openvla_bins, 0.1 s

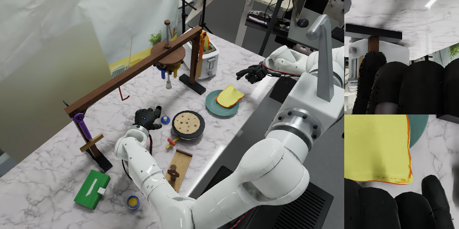R 345 -195 1279, -96 -4 27, -25 -29 -92, 30, tips 16 -133 209, 29 -159 195, 12 -122 113, 25 -126 115, 25 -115 98. L -61 30 1087, 59 25 76, -19 -88 43, 31, tips -16 147 191, -5 177 195, -8 130 109, -4 126 98, 9 126 85. Camera 1052, 0 -59 -81

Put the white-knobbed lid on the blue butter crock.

133 129 130 117 129 137 82 128 128 128 128 128 128 128 128 128 128 128 128 128 128 128 128 125 136 125 126 141 93 128 128 128 128 128 128 128 128 128 128 128 128 128 128 128
